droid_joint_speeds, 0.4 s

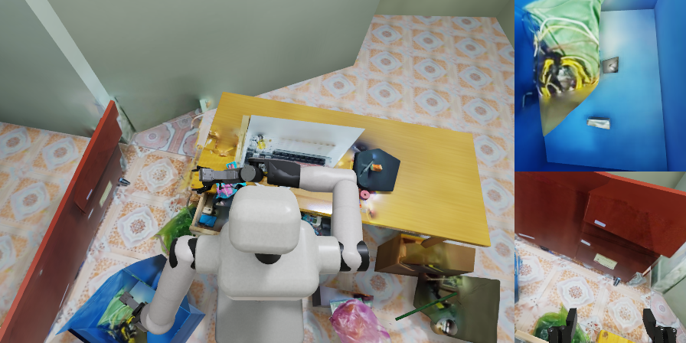R joints 69 13 -91 -95 47 21 8, 335 276 783, 10 89 -45, 95 5 31, 69. L joints 36 23 -12 -37 -59 19 -1, -171 519 268, -11 16 -98, 83 -53 -18, 70. Camera -155 39 1829, 45 -1 -89, 1 -100 2

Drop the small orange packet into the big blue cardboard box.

[0.02, 0.07, -0.01, -0.02, 0.03, 0.03, -0.02, 0.00, 0.00, 0.00, 0.00, 0.00, 0.00, 0.00, 0.00, 0.00]
